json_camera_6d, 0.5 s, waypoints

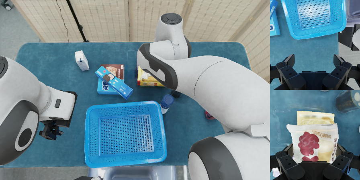R 117 -109 836, 0 38 92, 1 92 -38, 85. L -243 99 555, -2 39 92, -11 91 -39, 85. Camera 854, 1 -36 -93
{"right": {"position": [0.117, -0.109, 0.836], "rotation": [1.000, -0.010, 0.009, 0.013, 0.923, -0.384], "gripper": 0.085}, "left": {"position": [-0.243, 0.099, 0.555], "rotation": [0.994, 0.106, -0.024, -0.106, 0.913, -0.394], "gripper": 0.085}}

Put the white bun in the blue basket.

{"right": {"position": [0.119, -0.103, 0.831], "rotation": [1.000, -0.010, 0.009, 0.013, 0.930, -0.368], "gripper": 0.085}, "left": {"position": [-0.243, 0.099, 0.555], "rotation": [0.994, 0.106, -0.024, -0.106, 0.913, -0.394], "gripper": 0.085}}
